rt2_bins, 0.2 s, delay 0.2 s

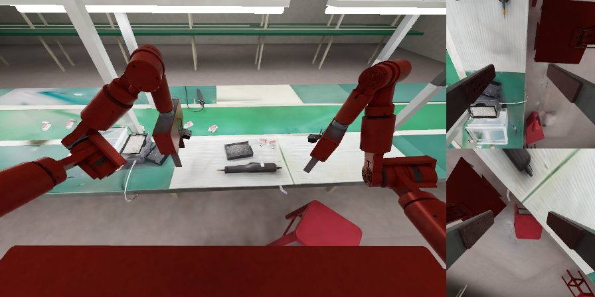R 450 -330 174, 0 1 -100, 75 -66 0, 82. L 458 148 203, 1 0 -100, -100 -6 -1, 80. Base. Head 0 48. Camera 111 0 612, 68 -1 -74, 0 -100 1

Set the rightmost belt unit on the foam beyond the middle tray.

0 128 128 128 128 128 128 37 128 128 128 128 128 128 37 136 127 128 128 128
